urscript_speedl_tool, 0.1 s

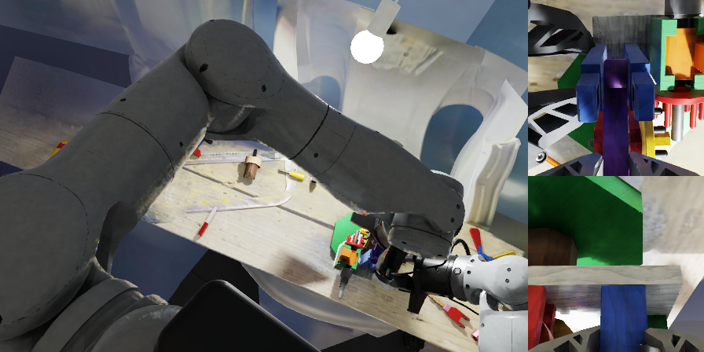R 222 875 129, -67 70 23, -33 0 -95, 22. L 221 819 167, 3 100 8, -94 0 35, 11. Camera 972, 0 94 33, 100 0 0

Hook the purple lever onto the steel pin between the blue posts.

speedl(in_tool([0.000, 0.000, 0.000, 0.00, 0.00, 0.00]), a=5) # right
rq_move(255) # right
speedl(in_tool([-0.010, 0.006, 0.014, -0.02, 0.18, -0.05]), a=5) # left
rq_move(255) # left
